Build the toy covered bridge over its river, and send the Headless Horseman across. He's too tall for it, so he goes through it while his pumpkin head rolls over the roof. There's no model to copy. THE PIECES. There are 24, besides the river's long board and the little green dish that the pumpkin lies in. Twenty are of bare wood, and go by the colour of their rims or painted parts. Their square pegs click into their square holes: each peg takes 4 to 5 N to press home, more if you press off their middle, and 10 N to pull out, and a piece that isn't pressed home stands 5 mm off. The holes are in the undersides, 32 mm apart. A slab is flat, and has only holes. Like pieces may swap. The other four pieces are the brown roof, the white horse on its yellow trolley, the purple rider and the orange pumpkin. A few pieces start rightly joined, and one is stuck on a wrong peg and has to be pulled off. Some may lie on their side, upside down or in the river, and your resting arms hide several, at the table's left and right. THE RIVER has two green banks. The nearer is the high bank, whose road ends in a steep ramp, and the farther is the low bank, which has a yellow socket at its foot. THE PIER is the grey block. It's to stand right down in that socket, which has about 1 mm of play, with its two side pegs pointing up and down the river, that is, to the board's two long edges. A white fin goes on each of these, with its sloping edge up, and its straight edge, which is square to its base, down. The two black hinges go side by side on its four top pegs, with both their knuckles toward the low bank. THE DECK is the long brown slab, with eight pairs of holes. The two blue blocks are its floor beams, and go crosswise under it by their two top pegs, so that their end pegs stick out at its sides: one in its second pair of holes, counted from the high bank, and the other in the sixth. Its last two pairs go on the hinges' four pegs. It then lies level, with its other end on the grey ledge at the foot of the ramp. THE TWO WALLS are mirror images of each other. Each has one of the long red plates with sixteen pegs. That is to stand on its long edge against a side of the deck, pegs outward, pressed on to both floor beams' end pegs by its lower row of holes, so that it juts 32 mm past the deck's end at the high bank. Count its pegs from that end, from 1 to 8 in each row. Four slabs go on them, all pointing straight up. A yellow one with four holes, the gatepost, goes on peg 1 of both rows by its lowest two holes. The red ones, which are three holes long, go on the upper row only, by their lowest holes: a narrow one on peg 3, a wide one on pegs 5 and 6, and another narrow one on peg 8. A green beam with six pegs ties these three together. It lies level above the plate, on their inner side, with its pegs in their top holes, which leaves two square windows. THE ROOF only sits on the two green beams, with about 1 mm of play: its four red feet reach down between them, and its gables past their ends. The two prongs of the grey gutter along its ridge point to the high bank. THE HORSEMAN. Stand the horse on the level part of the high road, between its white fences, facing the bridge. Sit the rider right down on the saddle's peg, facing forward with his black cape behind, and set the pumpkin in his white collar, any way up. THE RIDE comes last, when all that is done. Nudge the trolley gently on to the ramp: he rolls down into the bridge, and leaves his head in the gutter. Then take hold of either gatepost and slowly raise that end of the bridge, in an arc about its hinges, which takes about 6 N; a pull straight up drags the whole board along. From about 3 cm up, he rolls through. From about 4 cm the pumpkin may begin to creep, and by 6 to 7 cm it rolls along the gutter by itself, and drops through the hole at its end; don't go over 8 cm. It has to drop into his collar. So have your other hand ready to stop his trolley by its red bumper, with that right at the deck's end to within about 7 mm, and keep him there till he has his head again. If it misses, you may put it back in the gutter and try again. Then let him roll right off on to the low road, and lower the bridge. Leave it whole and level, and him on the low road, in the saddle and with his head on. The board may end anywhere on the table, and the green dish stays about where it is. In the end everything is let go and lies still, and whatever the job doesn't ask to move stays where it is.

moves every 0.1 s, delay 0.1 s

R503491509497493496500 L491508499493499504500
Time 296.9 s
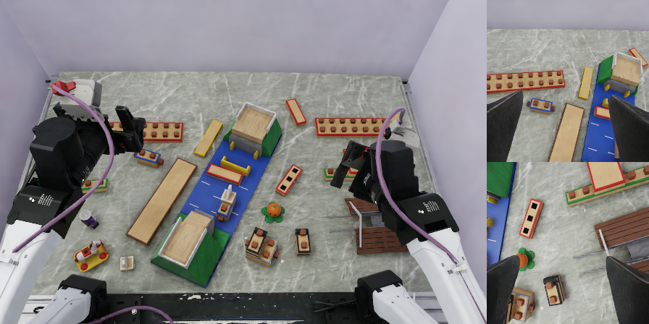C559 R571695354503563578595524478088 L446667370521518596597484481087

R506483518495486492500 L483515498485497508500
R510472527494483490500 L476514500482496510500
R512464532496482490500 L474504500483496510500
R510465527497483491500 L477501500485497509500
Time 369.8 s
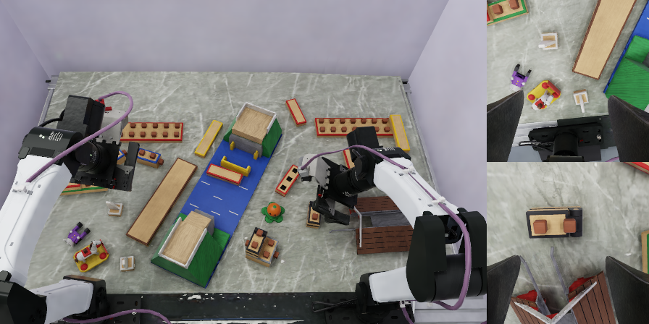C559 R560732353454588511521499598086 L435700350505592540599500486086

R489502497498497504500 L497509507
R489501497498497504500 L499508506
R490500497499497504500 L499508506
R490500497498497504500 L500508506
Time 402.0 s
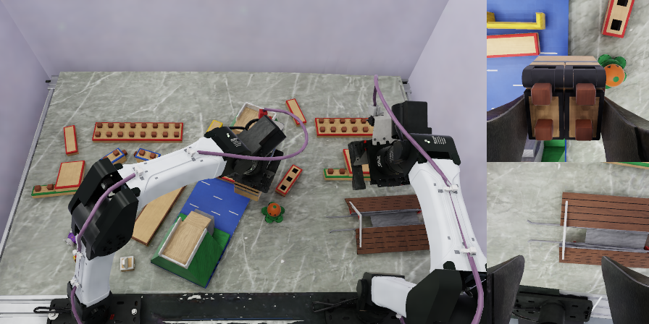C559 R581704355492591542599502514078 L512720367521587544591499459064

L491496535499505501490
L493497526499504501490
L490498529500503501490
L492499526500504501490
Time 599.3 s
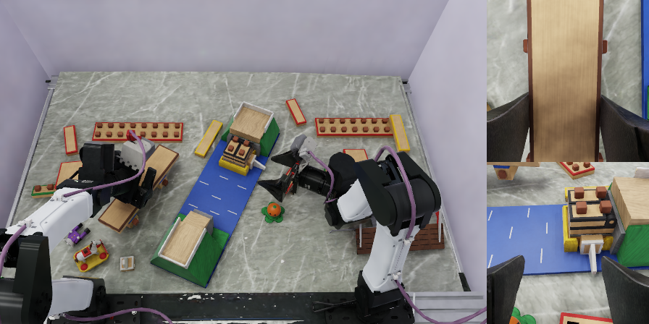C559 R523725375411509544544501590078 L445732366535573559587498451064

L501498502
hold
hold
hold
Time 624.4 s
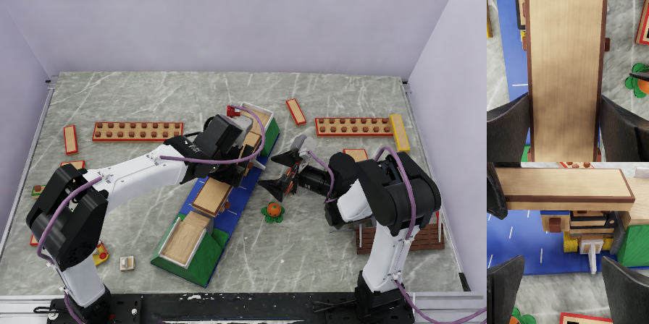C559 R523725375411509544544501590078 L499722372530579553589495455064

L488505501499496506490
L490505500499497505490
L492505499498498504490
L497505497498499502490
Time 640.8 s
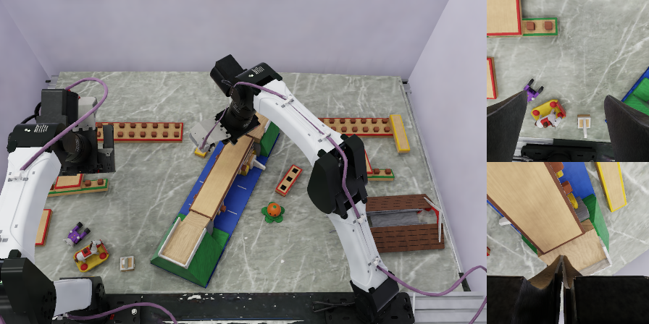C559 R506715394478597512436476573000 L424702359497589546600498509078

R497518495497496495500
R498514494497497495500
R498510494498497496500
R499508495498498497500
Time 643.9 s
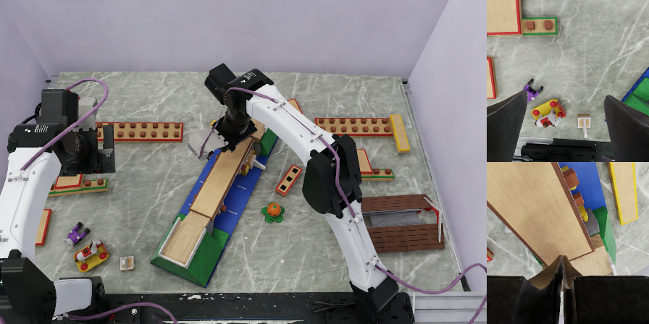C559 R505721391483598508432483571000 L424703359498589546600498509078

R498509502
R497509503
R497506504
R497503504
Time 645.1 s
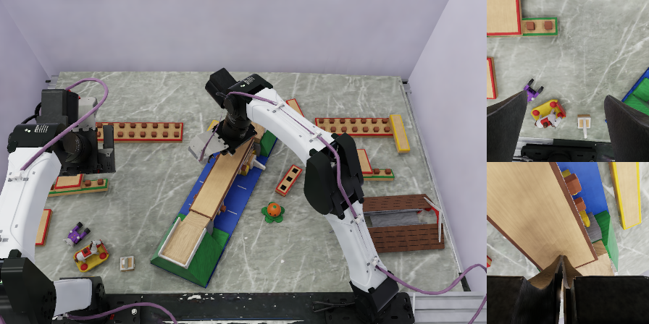C559 R505724392482598508432482571000 L424702359498589546600498509078

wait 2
R502508496498500499500
R503516493496500497500
R504521491494500497500
R503524491494500497500
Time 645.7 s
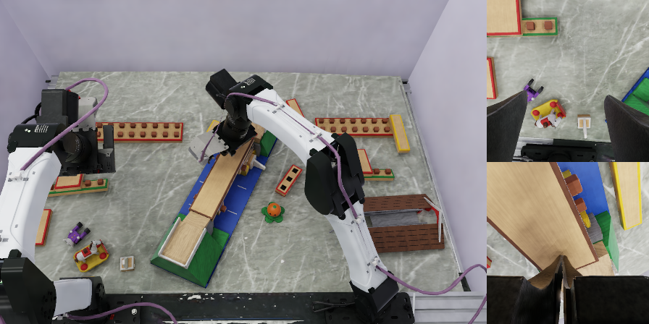C559 R505724392482598509432481571000 L424702359498589546600498509078

R504530490492500496500
R504535488491500495500
R504540487490500494500
R505546485489500494500
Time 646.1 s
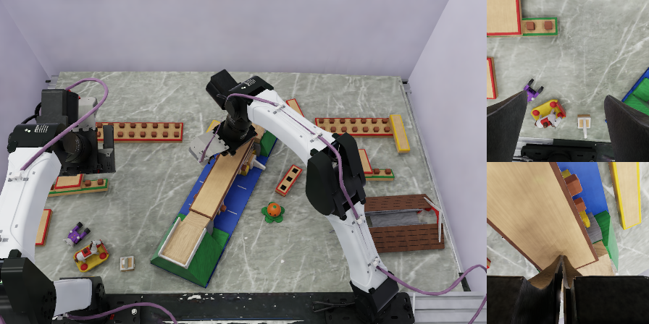C559 R505724392482598510432480571000 L424702359498589546600498509078

R505551484487500493500
R505556483486500493500
R505560482486500492500
R505562482486500492500
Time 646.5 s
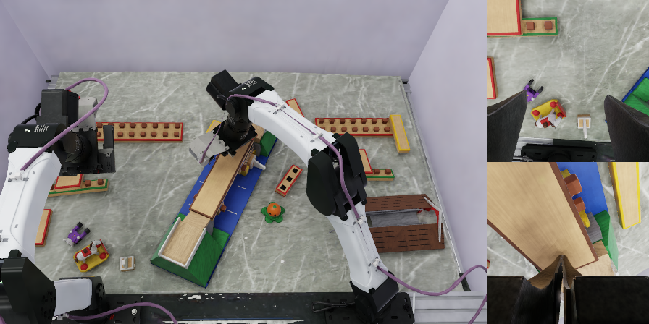C559 R505724392482598510432480571000 L424702359498589546600498509078

R504565482486500492500
R504566482485500492500
R503567482485500492500
R503568482485500493500
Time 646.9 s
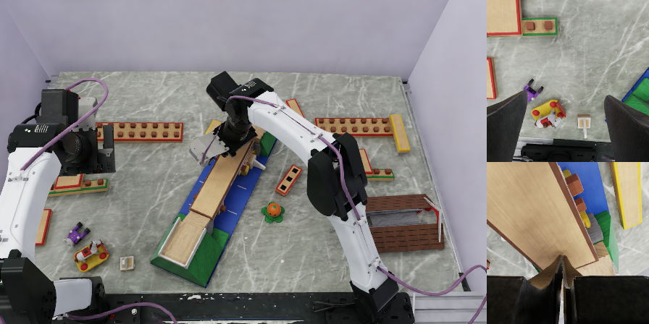C559 R505725392482598511432480571000 L424702359498589546600498509078

R503571482485500493500
R503572482485500493500
R502577481484500492500
R502577482485500493500
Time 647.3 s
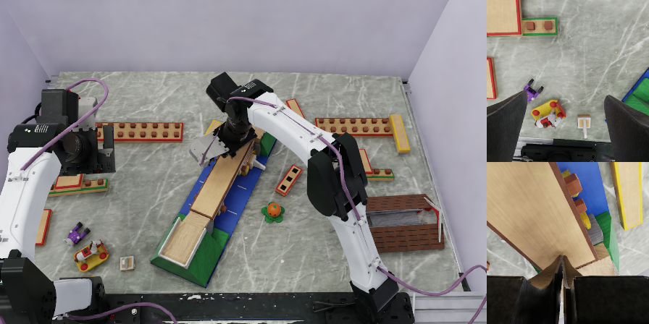C559 R505726392482598511433479571000 L424702359498589546600498509078

R502577482484500493500
R501578482484500493500
R501579482484500493500
R501581482484500493500
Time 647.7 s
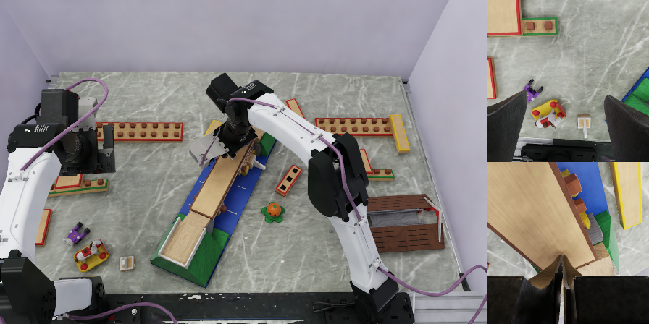C559 R505726392482598512433479571000 L424702359498589546600498509078

R501582482484500493500
R500581483484500493500
R500582483484500493500
R500583483484500493500
R500586482483500493500
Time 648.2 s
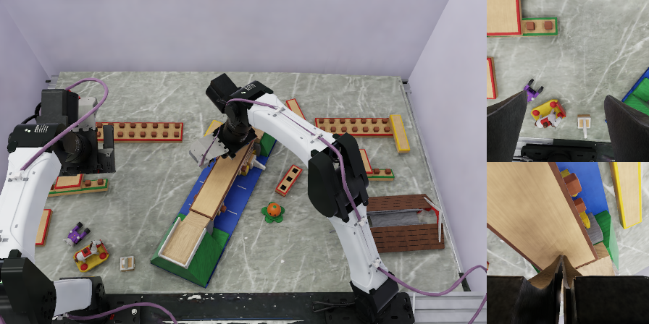C559 R505726392482598513433478571000 L424702359498589546600498509078

R500500500500500500500
hold
R501504498
R500506498
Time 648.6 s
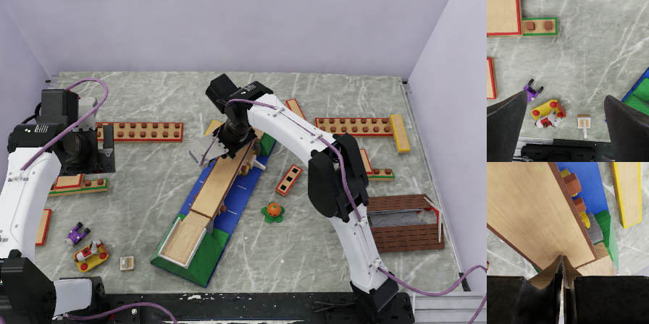C559 R505726392482598513433478571000 L424702359498589546600498509078

R501500498497500499500
R501494498496500499500
R501488498495499499500
R499485498494499499500
R500496496493499498500
R502511494491499497500
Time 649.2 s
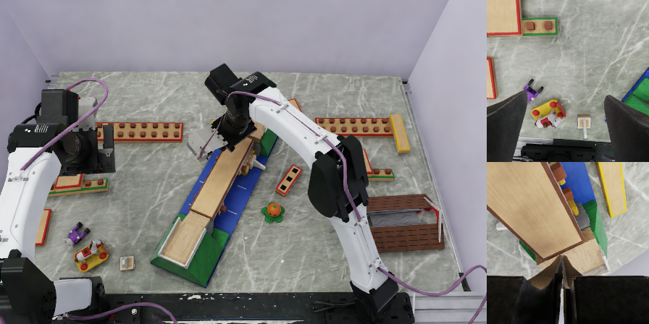C559 R503715393479597516433474570000 L424702359498589546600498509078

R505522492491499496500
R504522494492499496500
R502519497494500497500
R502518497494500497500
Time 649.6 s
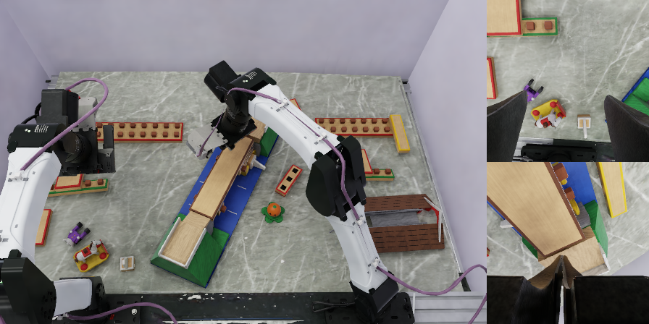C559 R504717392481597512433478571000 L424702359498589546600498509078

R502516499495500498500
R501509500497500499500
hold
R500496502
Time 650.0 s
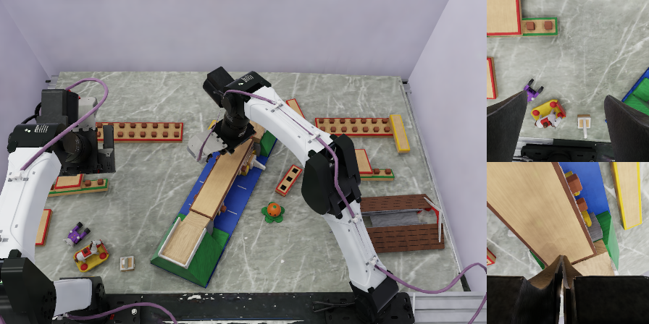C559 R505722391484598507432484572000 L424702359498589546600498509078

R500496502
R500498501
hold
hold
hold
hold
R500500501
R500501501
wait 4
R500504502
R501507503501499501500
R500508503
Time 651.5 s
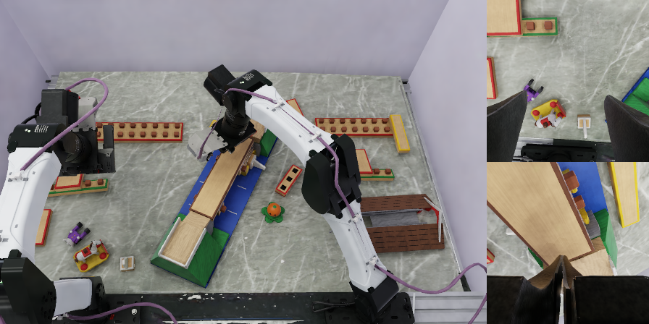C559 R505721391483598508432483571000 L424702359498589546600498509078

R500511502
R499507501
R498505500
R498502500
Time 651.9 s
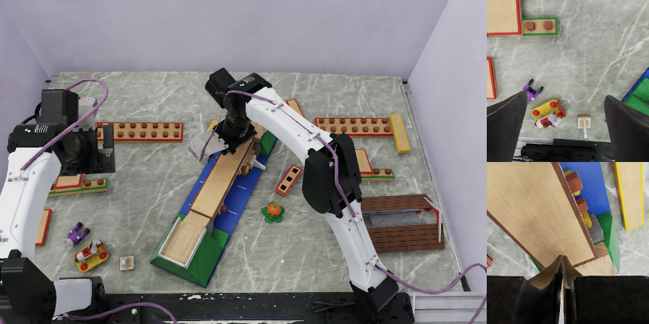C559 R505725392484598507432484571000 L424702359498589546600498509078

R498498500
R498496500
R499497499
R499497499
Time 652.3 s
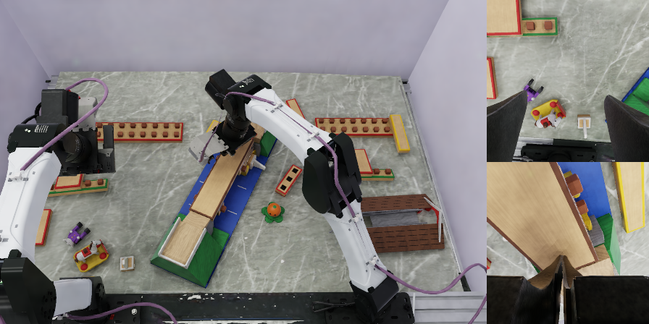C559 R505726392483598507432483571000 L424702359498589546600498509078

R499496499
R499496499
R499497499
R499497499
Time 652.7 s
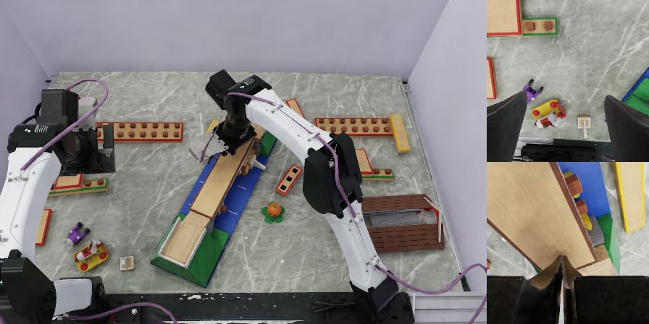C559 R505726392483598508432483571000 L424702359498589546600498509078

R499497499
R499497499
R499497499
R500497500
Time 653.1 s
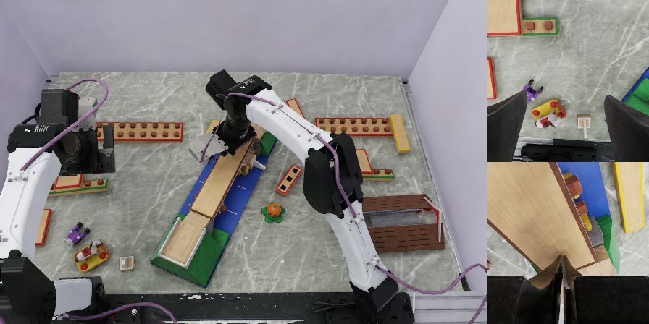C559 R505725392482598507432482571000 L424702359498589546600498509078

R500498500
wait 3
R502507496498500499500
R503515493496500497500
R504521491494500496500
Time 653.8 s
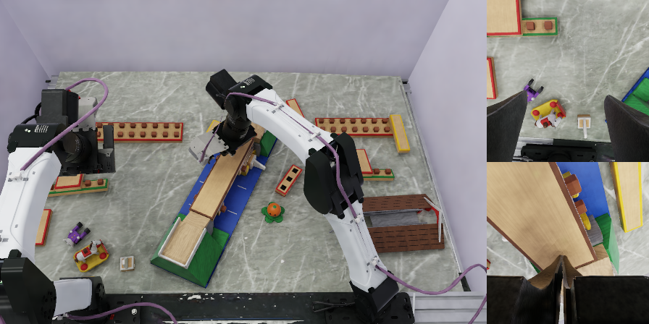C559 R505726391483598507432483571000 L424702359498589546600498509078

R503521492495500497500
R504527491493501496500
R504533489492501496500
R504538488491501495500
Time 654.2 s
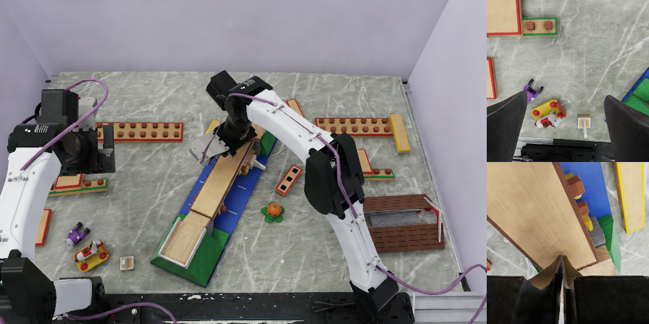C559 R505726391482598507432482571000 L424702359498589546600498509078

R504543487490500494500
R505549486489500493500
R506554485488501493500
R507558484488501493500
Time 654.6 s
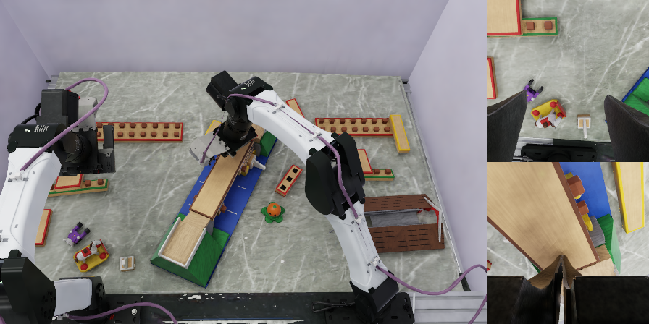C559 R505726391482598508432482571000 L424702359498589546600498509078

R506560484488501493500
R506563484487501492500
R505566484486501492500
R505569484486501492500
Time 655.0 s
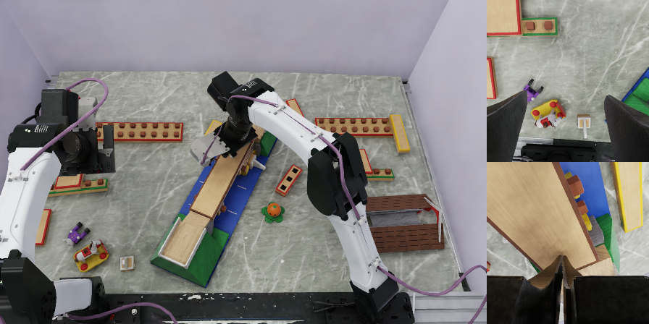C559 R505726391481598509432480571000 L424702359498589546600498509078

R505571484486501492500
R504574484486501492500
R504577484486501491500
R503579484486501491500
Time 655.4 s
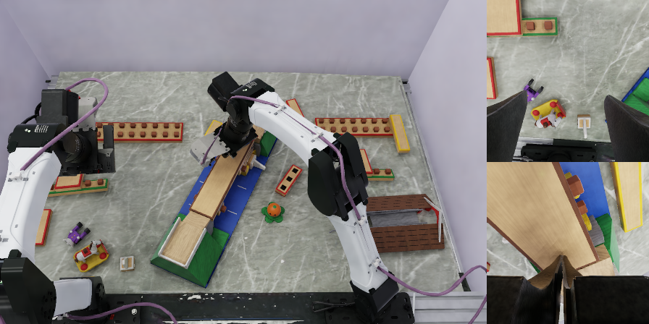C559 R505726391481598509432480571000 L424702359498589546600498509078

R503581484486501491500
R503583484486501491500
R502584485486501492500
R502585485486501492500
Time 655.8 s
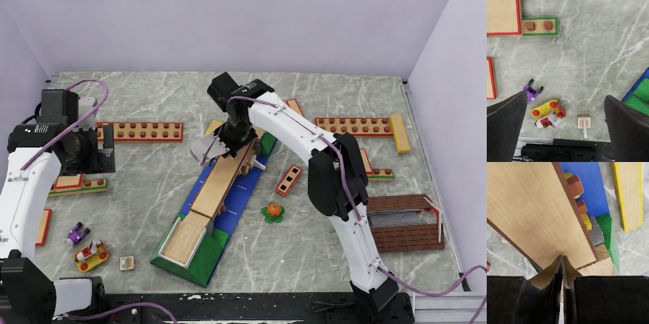C559 R505726391481598510432479571000 L424702359498589546600498509078

R501587485486501492500
R501588485485500492500
R501590485485500492500
R501592485485500492500
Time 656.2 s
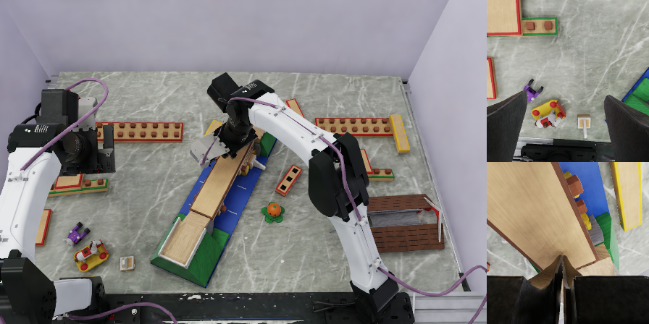C559 R505726391481598511432479571000 L424702359498589546600498509078

R500592485485500492500
R500593485485500492500
R500500500500500500500
R500500500
R501510498
R500512497497500498500
R500506497497500498500
R500501498496500497500
R500495499495500497500
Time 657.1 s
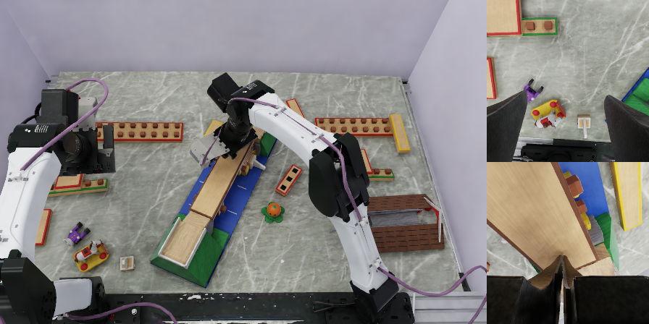C559 R506725391481598511432479571000 L424702359498589546600498509078

R499492500495500497500
R500504498494500496500
R503517494493500495500
R504523493493500494500
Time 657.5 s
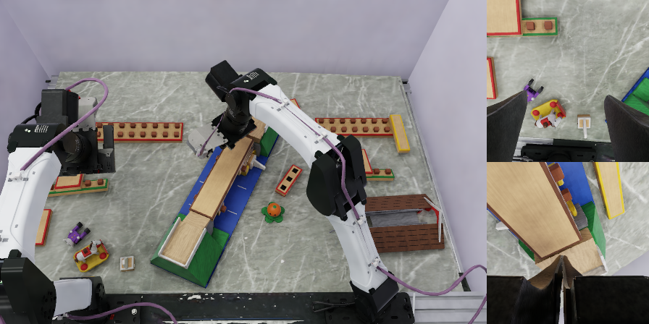C559 R504717392480597512433477570000 L424702359498589546600498509078

R503522495494500495500
R502521496494500496500
R501521498495500496500
R500518498496500497500
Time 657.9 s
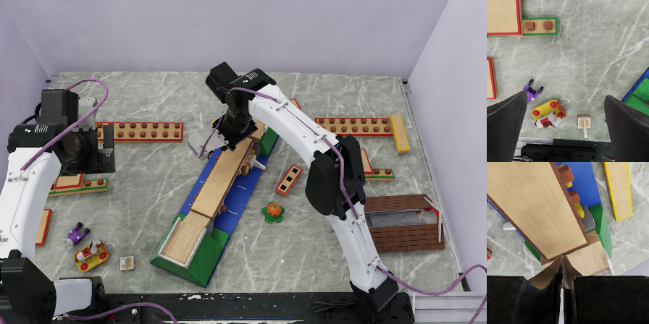C559 R505720391482598508432482571000 L424702359498589546600498509078

R499510500
hold
R499496501
R499496501
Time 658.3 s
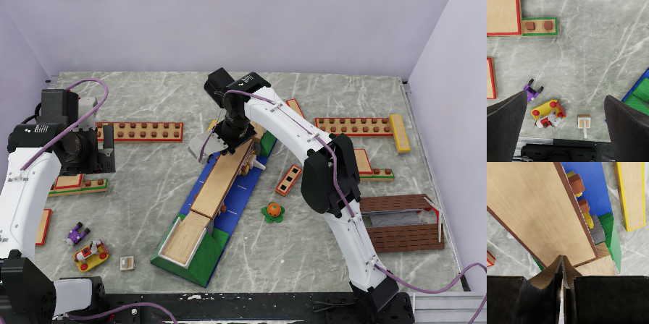C559 R505723391484599506432485571000 L424702359498589546600498509078

R500498500
R500498500
R500498500
R500498500
R500498500
R500498500
R499498500
R500498500
R500498500
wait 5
R500494500 L490509506496501501508
R500490500 L480519512492502502508
R500489500 L477522514490502502506
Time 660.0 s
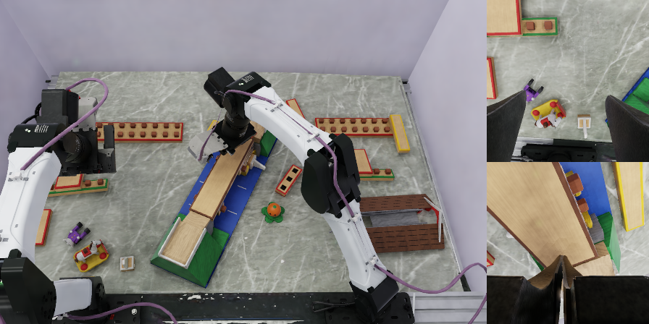C559 R505723391484599506432485571000 L423704360497590544600499509086

R499489500 L473525519489502502500
R500493500 L473521522490503501500
R501496499 L470520524490503501500
R501498499 L477515519492503501500
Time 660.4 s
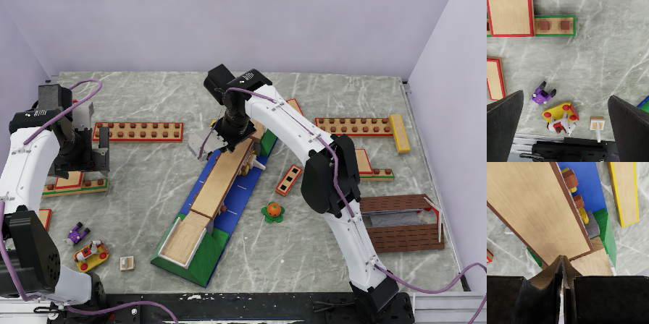C559 R505721392483598507432483571000 L414714364496595530599501511086

R501498499 L477517516491503500500
L476519515489502499500
L471523518487501498500
R500503499 L468529517485501497500
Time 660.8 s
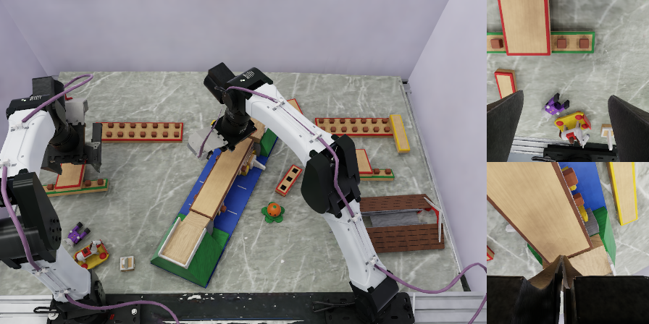C559 R505719391483598507432483571000 L406720371496598521599501511086

R500504499 L472528513486501496500
R500504500 L477522511488502496500
R500504500 L482516508490502497500
R500504500 L488513504492502497500
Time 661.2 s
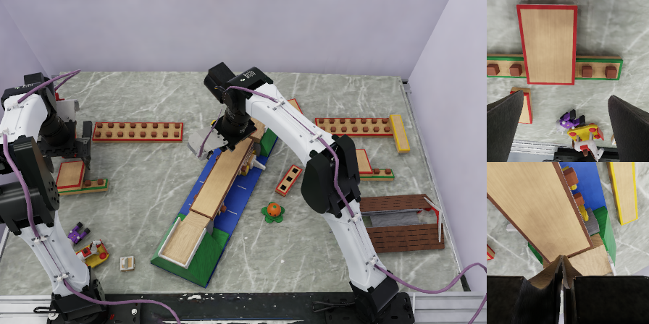C559 R505719391483598507432483571000 L397729377498599510599500513086

R500504500 L492513501493502497500
R500503500 L494513499494501497500
R500503500 L495511499495501498500
R500503500 L495510499496501498500
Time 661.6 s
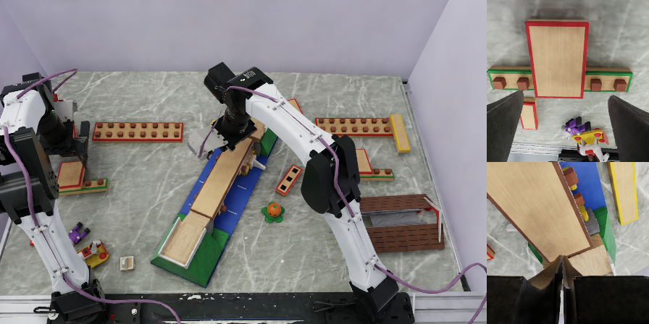C559 R505719391483598507432483571000 L395732378500600506599500513086

R500503500 L496508500496501498500
R500503500 L495509502497501498500
R500503500 L494509502497501498500
R500503500 L496508500497501498500
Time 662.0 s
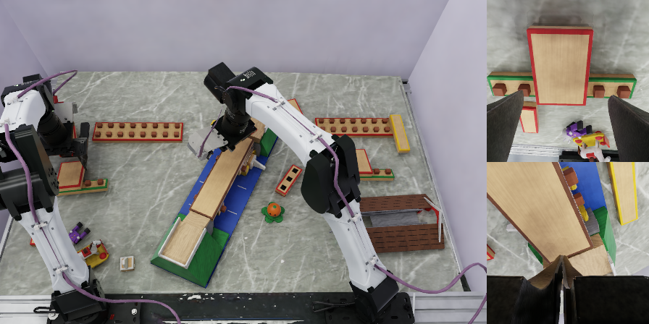C559 R505720391483598507432483571000 L394735378500600505599499513086

R500503500 L497505500498501498500
L498503500
L498502500
L498502500
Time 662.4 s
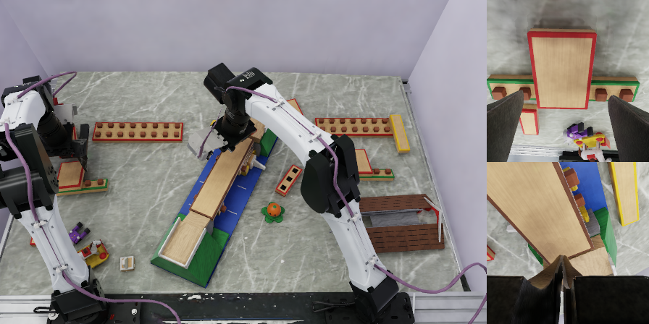C559 R505720391484598507432484571000 L394736378501600504599499514086

L498502500
L498502500
hold
L501500498
